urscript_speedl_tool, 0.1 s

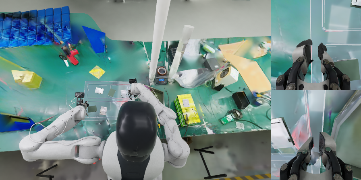R -34 1211 504, -18 96 21, 98 17 7, 12. L -465 1139 394, -17 75 64, 98 17 6, 12. Camera 1330, -1 91 41, 100 1 0

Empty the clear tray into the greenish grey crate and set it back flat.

speedl(in_tool([0.020, 0.053, -0.036, 0.18, 0.07, 0.18]), a=5) # right
rq_move(255) # right
speedl(in_tool([0.128, 0.043, -0.039, 0.03, 0.10, 0.19]), a=5) # left
rq_move(255) # left
